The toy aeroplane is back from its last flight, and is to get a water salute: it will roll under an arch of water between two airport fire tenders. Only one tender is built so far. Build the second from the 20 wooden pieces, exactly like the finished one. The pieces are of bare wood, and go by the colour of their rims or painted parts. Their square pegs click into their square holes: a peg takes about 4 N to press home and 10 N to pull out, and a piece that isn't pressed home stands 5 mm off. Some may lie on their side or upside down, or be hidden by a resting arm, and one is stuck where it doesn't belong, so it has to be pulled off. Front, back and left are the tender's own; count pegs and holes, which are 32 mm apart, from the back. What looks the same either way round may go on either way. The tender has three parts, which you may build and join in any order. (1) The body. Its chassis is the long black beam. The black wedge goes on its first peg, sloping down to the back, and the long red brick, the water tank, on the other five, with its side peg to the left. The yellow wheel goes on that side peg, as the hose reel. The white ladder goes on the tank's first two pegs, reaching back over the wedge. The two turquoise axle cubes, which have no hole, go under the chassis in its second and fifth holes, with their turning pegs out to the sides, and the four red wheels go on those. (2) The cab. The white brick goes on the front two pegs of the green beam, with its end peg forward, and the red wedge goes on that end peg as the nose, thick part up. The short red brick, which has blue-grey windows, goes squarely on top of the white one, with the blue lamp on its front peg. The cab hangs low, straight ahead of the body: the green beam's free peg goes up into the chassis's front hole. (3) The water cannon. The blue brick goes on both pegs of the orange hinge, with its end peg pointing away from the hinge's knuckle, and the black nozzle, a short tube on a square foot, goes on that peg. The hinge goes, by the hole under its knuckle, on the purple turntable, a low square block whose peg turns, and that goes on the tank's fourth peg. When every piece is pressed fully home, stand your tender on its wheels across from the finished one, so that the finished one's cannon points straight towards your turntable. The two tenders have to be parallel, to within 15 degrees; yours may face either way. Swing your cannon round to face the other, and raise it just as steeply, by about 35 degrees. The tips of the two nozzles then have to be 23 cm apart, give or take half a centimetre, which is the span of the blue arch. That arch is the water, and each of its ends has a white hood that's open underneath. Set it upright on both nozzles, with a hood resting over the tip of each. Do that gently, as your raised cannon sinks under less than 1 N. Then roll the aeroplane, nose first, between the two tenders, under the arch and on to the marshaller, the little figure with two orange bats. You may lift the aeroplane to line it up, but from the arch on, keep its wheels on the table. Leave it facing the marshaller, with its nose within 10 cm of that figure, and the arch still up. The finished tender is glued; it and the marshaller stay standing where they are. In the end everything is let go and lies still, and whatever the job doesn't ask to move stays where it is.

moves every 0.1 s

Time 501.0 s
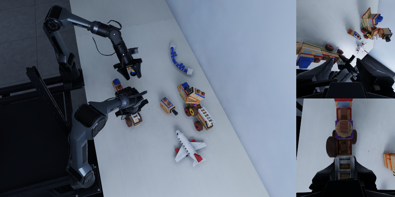C556 R482763408488596524588499547032 L487734442536579451580447474069

R496507499499499501490
R497506500
R499505502
R499503502
R499503502
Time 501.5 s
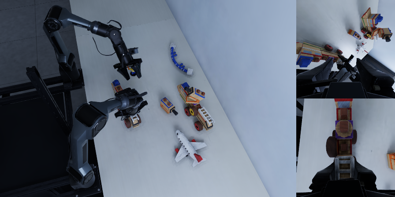C556 R481764407486596523589501546032 L487734442536579451580447474069

R500503501
R500503501
R500503501
R500503501
R499502501
R500502501
R500502500
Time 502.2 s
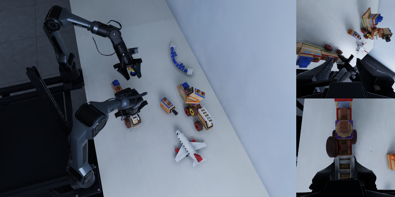C556 R481765408486596523588501547032 L487734442536579451580447474069

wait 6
R500499499
R500497499
R502497499
R503496499
R503497500
R504497500
R504498500
R504500500
R504501500
R504501500
R504501500
R504501500
R504501500
R504501499
R504501499
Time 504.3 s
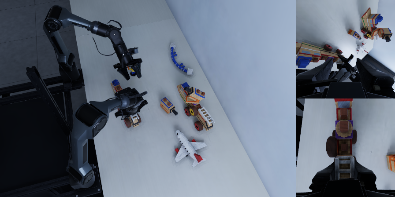C556 R481765408486596523588501548032 L487734442536579451580447474069

R503501499
R503501499
R503501500
R502501500
hold
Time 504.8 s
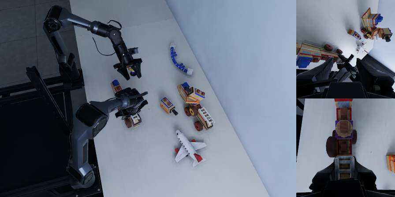C556 R481765408486596523587501548032 L487734442536579451580447474069

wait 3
R501497500
R501494500
R501491500
R501488500
R499488500
R497489501
R495492501
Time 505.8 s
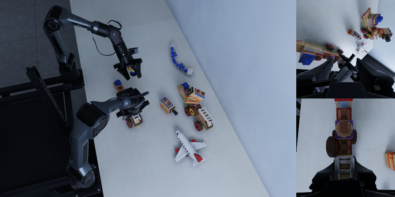C556 R483764408487597523589501546032 L487734442536579451580447474069

R494494501
R494496501
R494499501
R494500501
R495502501
R494501501
R494501500
R495501500
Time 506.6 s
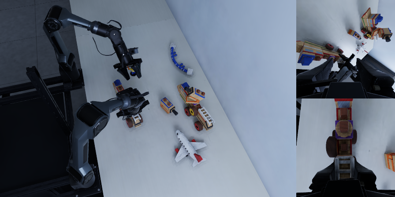C556 R483765408487596524588500547032 L487734442536579451580447474069

R495501500
R495501500
R495501500
R495501500
R495500500
R495501500
R495501500
R495501499
R495501500
R495501500
R495500500
R495501500
R495501500
R495501500
R495501499
R495500499
R495497500
R494494500
R492491499
R491488499
R491488499
R491489499
R492491499
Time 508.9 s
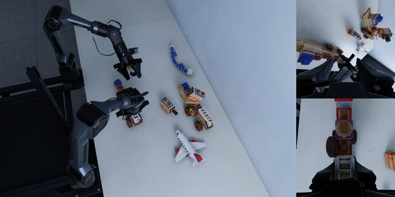C556 R483765408487596524589501545032 L487734442536579451580447474069

R492494499
R492496499
R492498499
R492500498
R492501498
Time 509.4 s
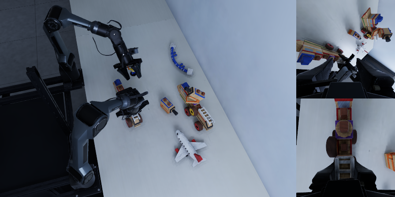C556 R482765408488596524589500545032 L487734442536579451580447474069

R492501498
R492501498
R492501498
R492501499
R492501498
R492501498
R492501498
R492501498
R492501498
R492500498
R492501498
R492501498
R493501498
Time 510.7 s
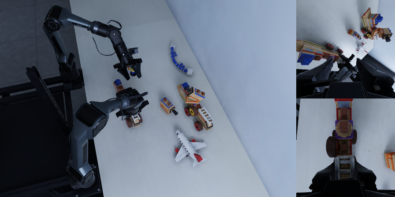C556 R482765408489596524589499545032 L487734442536579451580447474069

R494501498
R494501498
R495501498
R495501499
R495500499
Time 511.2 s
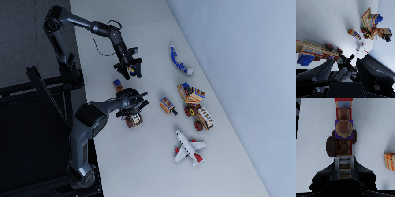C556 R482765408488596525588499547032 L487734442536579451580447474069

R496501499
R497501499
R497500499
R498500499
R498500499
R498501499
R498501499
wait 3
R502500500500501500490 L512503495495494503500
R504500500500500499490 L523506490491489507500
R504500500500500499515 L544515483483478513500
R503500501500500499515 L560520478476468518500
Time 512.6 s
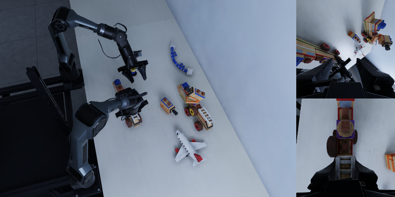C556 R481765408487596524588500547040 L495738440536578448588453491069

R504499501500500499510 L568530475472462522500
R508494504502501497500 L570537475470459524500
R510487503502501497500 L565544476471460524500
R511481501502501497500 L560548476473462524500
R511470499503501497500 L545539477480473517500
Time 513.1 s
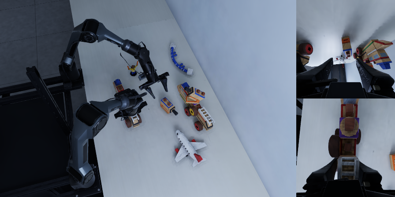C556 R480766407486597522588502547045 L518757432541571444587488548069

R512460498504500496500 L532529478487482511500
R510452502507499494500 L519514482493492504484
R508448505510498492500 L512505485496496501484
R504436506514498490500 L506499489497498500491
R501425506517498488500 L504496492
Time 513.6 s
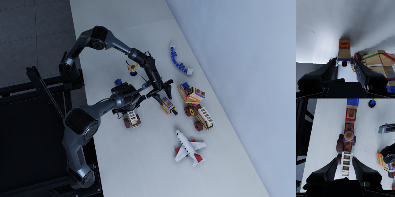C556 R479752407488595528587497549045 L525767427543570444579500561054

R495413502520498487500 L503496494
R491406498522498486500 L503496494
R487405490523499485500 L503496494
R486406482523500485500 L503496494
R499423475518507486500 L502496495
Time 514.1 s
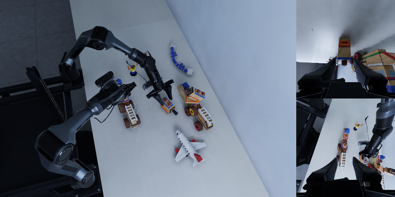C556 R473716402502585553583469546045 L526766427544569443579501562053

R513441470513513488500 L501498496
R535486483502518496500 L500499498
R552523496493519501500
R556548506488517505500
R556558510488515506500
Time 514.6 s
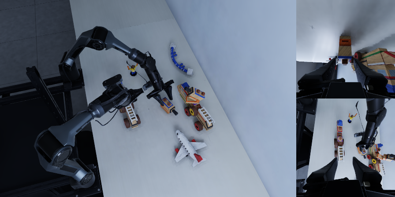C556 R481719398509587548590473533045 L526765426544569443578501562053

R549551510491512504500
R543543508493510502500
R536527506496509499500
R532516504498508497500
R526502503501506495500
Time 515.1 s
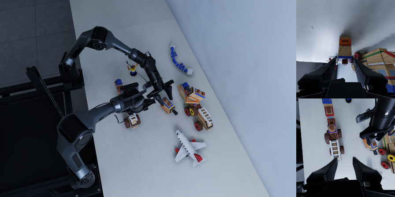C556 R492742399503595532596489525045 L526765426544569443578501562053

R521493503503504494500
R518489503503503494500
R517488503503502494500
R517488503503502494500
R516489503503502494500
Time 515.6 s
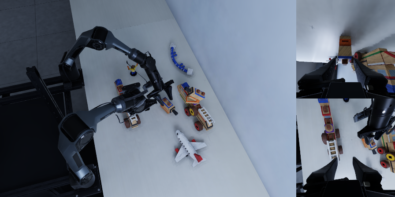C556 R494741400504594533597488523045 L526765426544569443578501562053

R513491502503502495500
R509494501502501497500
R504496501
R502497501
hold
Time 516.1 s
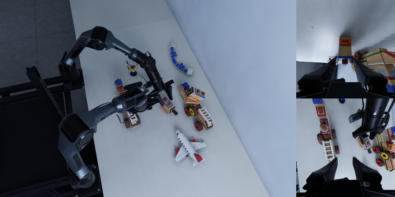C556 R497740400508594534596484521045 L526765426544569443578501562053

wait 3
L504506495
L507511490
L510514487
L510514487
L508510490
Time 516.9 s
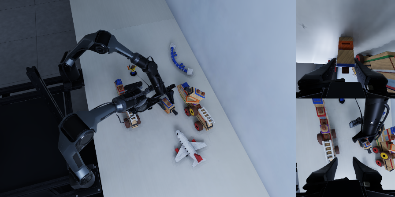C556 R497740400508594534596484521045 L528770422544569443579501562053

L506507493
L504503496
L503500498
L502499500
L502498500
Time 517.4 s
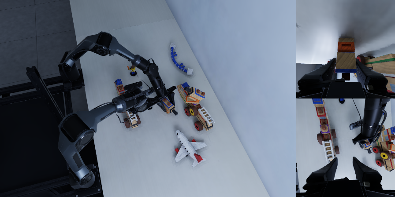C556 R497740400508594534596484521045 L530772421544569443579502562053

L502499500499500500468
L502499500499500500468
L501499500499500500482
L501500501500500500490
L501500501500500500490
L500500500500500500490
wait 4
L500493500
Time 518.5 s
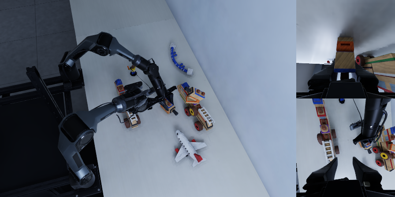C556 R497740400508594534596484521045 L530772421544569443578502562031

L500487501
L500474503502502497490
L500460505503505494490
L497441510509513487490
L494429517514519481490
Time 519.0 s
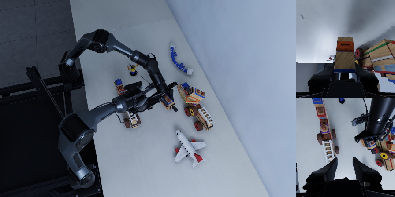C556 R497740400508594534596484521045 L530761422544569443583494556031

L485421526522526476490
L478418531529531472490
L468423536536535472490
L460431539541537472490
R494489498505502501500 L454445541544538475490
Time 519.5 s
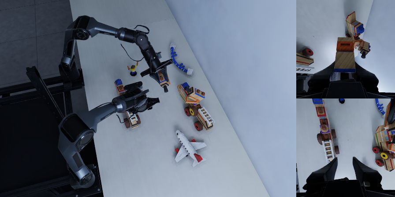C556 R497740400508593535596484521045 L521728435546575452586449502031

R488478496510503502500 L451455541547538478490
R484454491518506501500 L450468541548539482490
R482436487523507499500 L450475540549540484490
R479424482526507496500 L453483538550541488490
R475421480527506495500 L455487537550541490490
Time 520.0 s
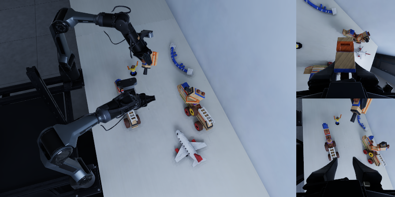C556 R492715396517579559597475506045 L503713450545587478552455427031

R467424478526504494500 L459493533550543494490
R462427478526503493500 L462496530549544496490
R455431478527502492500 L467500526548545499490
R450434479528502491500 L471502522547545502490
R458463494526501501500 L477504517546546504490
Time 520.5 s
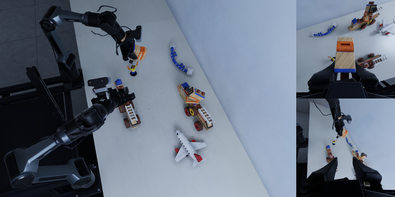C556 R476684386530546584592462488045 L489712458542590508492513401031

R468491508524500510500 L481505514545546506490
R493532521512500518500 L486507509544547507490
R512561530500500523500 L490509505543547509490
R517579530491500523500 L494510499542548510490
R516588528486500523500 L497511494541548511490
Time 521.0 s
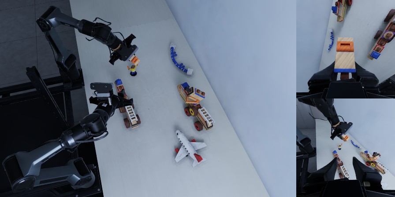C556 R473696394521542588597484485045 L484716458544585528437551442031

R508589522484499520500 L500514488541549512490
R501586517483498518500 L503517483541549512490
R495580510483498516500 L505520476540550512490
R491573505484498514500 L507521470539550512490
R486571500484498513500 L506524463539551512490
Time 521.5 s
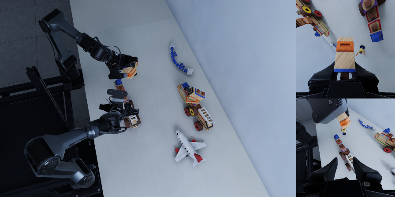C556 R474732400504567574599507488045 L483725447553576537416542534031

R483573496484497513500 L505527459539551512490
R480566493485498513500 L503527458535546511490
R479559490486498512500 L502527460531542509490
R481543490490500509500 L501525469522530506490
R484532490493501507500 L499524477515521504490
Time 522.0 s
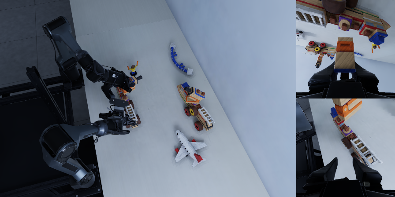C556 R467753397493579562597519487045 L483736431563571532448508585031

R489520493496501504500 L499518487509511501490
R493512496497500503500 L499514495506506500490
R495508498498500502500 L500507499504503499490
R494507498498500502500 L500504501503502499490
R495507498
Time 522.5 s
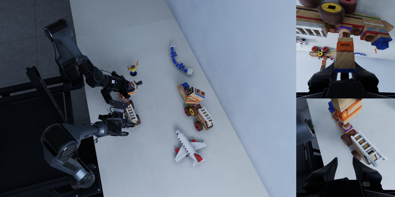C556 R467756396493579560597520485045 L482740429564570532453503588031

R495507498498499502500
R496506498
R497504499
R498502499
hold
